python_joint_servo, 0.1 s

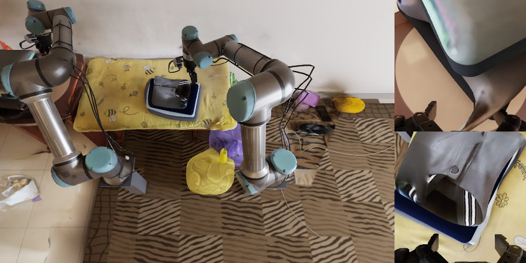R joints 118 -64 87 -113 -90 99, 515 19 203, 1 1 -100, 95 31 1, 88. L joints 110 -42 49 -85 -68 50, 632 872 210, -30 29 -91, 55 83 8, 87. Camera -277 -23 1168, 42 0 -91, 1 -100 0
right.servo_j([2.053, -1.116, 1.510, -1.970, -1.569, 1.734])
right.gripper.move(0.088)
left.servo_j([1.916, -0.727, 0.848, -1.488, -1.191, 0.872])
left.gripper.move(0.087)

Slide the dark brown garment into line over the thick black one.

right.gripper.move(0.087)
left.servo_j([1.916, -0.734, 0.853, -1.492, -1.189, 0.875])
